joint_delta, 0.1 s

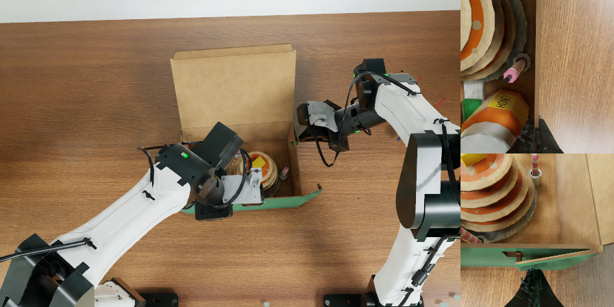R joints 0 116 80 -56 -47 -94, 361 -125 76, -3 73 -68, 100 5 1, 0. L joints -38 87 59 -54 9 49, 213 53 91, 2 -22 -98, -100 -6 -1, 3. Camera 17 12 867, 36 3 -93, 0 -100 -3

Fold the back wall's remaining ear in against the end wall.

R521498492503496509500 L500500500500500500497
